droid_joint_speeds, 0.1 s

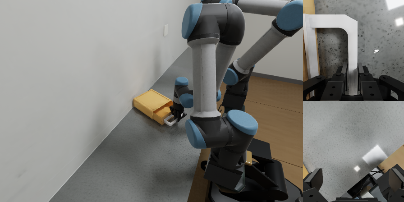R joints -205 -117 117 -89 -90 17, 323 -333 422, -1 1 -100, -67 -74 0, 85. L joints -237 -60 140 -171 -90 53, 319 87 39, 1 0 -100, -94 34 -1, 11. Camera 104 918 798, 35 -73 -59, -90 -44 0

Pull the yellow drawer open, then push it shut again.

[0.00, 0.00, 0.00, 0.00, 0.00, 0.00, 0.00, -0.07, -0.02, 0.10, -0.08, 0.00, -0.07, 1.00]
